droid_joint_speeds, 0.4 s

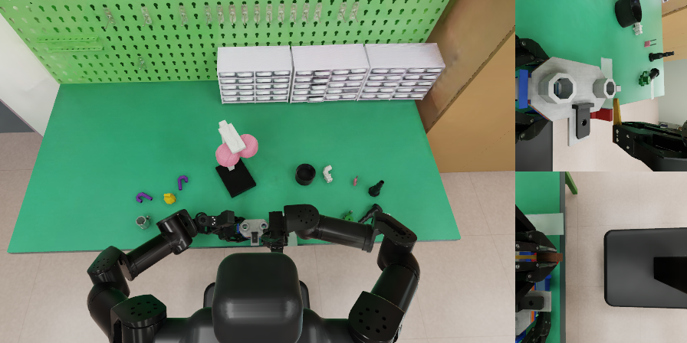R joints -55 -38 87 -112 34 -17 82, 308 -63 92, 0 0 -100, -2 100 0, 12. L joints -32 45 -72 -88 27 2 -37, 376 40 25, 3 -82 -57, -100 -3 -1, 56. Camera 28 -7 1248, 45 0 -89, 0 -100 0

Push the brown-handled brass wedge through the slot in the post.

[0.00, 0.01, 0.02, 0.02, 0.02, 0.00, -0.03, 1.00, 0.00, 0.00, 0.00, 0.00, 0.00, 0.00, 0.00, 0.60]
